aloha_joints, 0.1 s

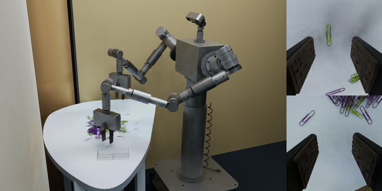R joints 134 -99 -84 -97 19 132 -13, 408 -232 108, 1 0 -100, 64 -77 1, 39. L joints 21 115 -108 -49 4 106 -64, 608 209 40, 0 0 -100, 62 -78 1, 41. Camera 938 1675 839, -32 -88 -34, -94 34 0
[0.365, 2.008, -1.889, -0.856, 0.076, 1.851, -1.115, 0.53, 2.334, -1.721, -1.473, -1.689, 0.324, 2.309, -0.219, 0.50]

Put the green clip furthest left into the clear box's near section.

[0.367, 2.008, -1.888, -0.844, 0.075, 1.841, -1.113, 0.51, 2.334, -1.721, -1.473, -1.689, 0.324, 2.309, -0.219, 0.51]
